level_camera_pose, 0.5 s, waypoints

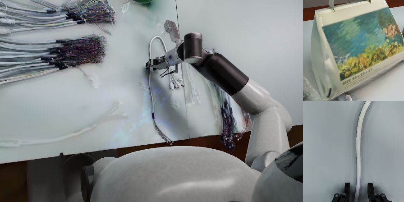R 404 688 287, -1 100 7, 100 1 3, 29. L -167 543 402, 14 58 80, 98 2 -19, 69. Camera 701, 50 85 17, 86 -51 0
R601672322499600507600501503029 L458636351514558580598502481069

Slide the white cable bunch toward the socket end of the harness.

R601672322499600508600501503000
